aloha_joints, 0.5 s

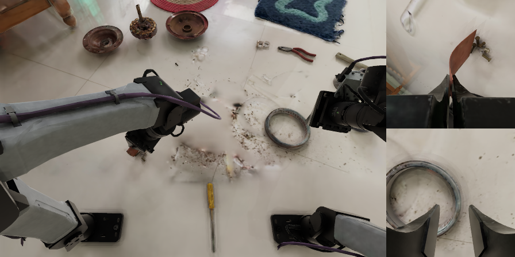R joints -12 76 43 -22 0 0, 301 -373 70, 57 -12 -81, -20 -98 0, 41. L joints -47 105 74 -74 -30 -19, 219 185 80, 20 50 -84, -46 -71 -53, 3. Camera 54 8 551, 41 1 -91, 1 -100 0
[-0.813, 1.841, 1.298, -1.286, -0.516, -0.340, 0.03, -0.208, 1.319, 0.754, -0.380, -0.003, -0.003, 0.48]

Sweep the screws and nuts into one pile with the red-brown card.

[-0.809, 1.793, 1.343, -1.389, -0.489, -0.359, 0.00, -0.208, 1.319, 0.754, -0.380, -0.003, -0.003, 0.46]
